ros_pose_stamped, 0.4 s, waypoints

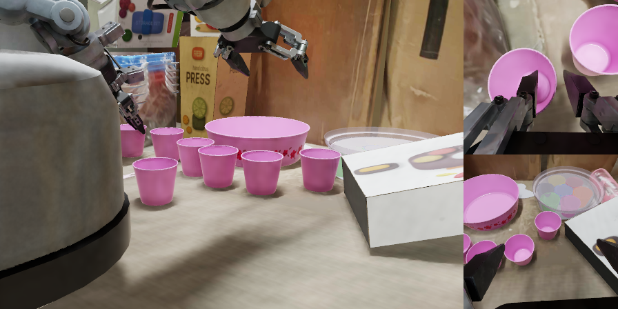R 300 -219 228, 80 10 -59, 15 -99 2, 101. L 342 219 74, 58 7 -81, -9 -99 -14, 28. Camera -255 -643 291, 70 66 -26, 69 -73 1
right_pose: {position: {x: 0.2999, y: -0.2186, z: 0.2282}, orientation: {x: -0.890, y: -0.071, z: -0.450, w: 0.023}}
right_gripper: {position: 0.1014}
left_pose: {position: {x: 0.3421, y: 0.2192, z: 0.0739}, orientation: {x: -0.949, y: 0.063, z: -0.303, w: 0.056}}
left_gripper: {position: 0.0284}

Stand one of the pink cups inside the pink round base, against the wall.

left_pose: {position: {x: 0.3406, y: 0.2178, z: 0.0619}, orientation: {x: -0.949, y: 0.063, z: -0.305, w: 0.052}}
left_gripper: {position: 0.0280}
